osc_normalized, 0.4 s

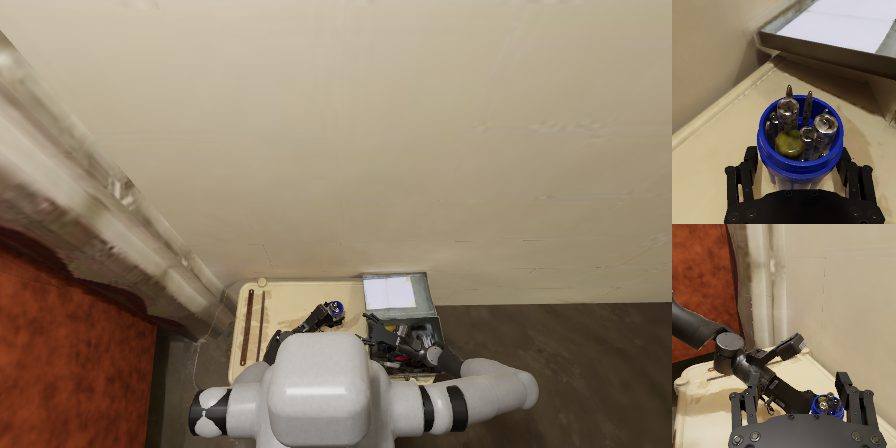R 263 -110 242, 41 91 3, 91 -41 0, 71. L 372 -24 40, 56 -73 -40, -80 -61 0, 72. Camera -15 -25 1447, 50 0 -87, -1 -100 -1

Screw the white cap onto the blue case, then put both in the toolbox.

[0.000, 0.005, 0.005, 0.000, 0.000, 0.000, -1.00, -0.080, 0.103, 0.046, 0.002, 0.009, 0.002, -1.00]
